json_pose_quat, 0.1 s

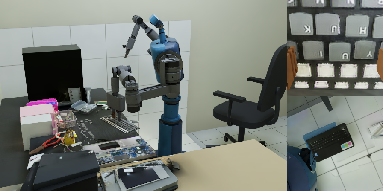R 324 -487 259, 36 7 -93, -6 -99 -9, 68. L 358 228 37, 0 0 -100, -64 77 0, 47. Base. Camera 206 1979 819, -1 -94 -34, -100 1 0
{"right": {"position": [0.324, -0.487, 0.259], "rotation": [0.041, -0.981, 0.038, -0.184], "gripper": 0.068}, "left": {"position": [0.358, 0.228, 0.037], "rotation": [0.002, 0.338, -0.941, 0.000], "gripper": 0.047}, "base": [0.000, 0.000, 0.000]}

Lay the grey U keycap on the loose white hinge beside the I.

{"right": {"rotation": [0.041, -0.981, 0.038, -0.185]}, "left": {"position": [0.351, 0.216, 0.066], "gripper": 0.068}}
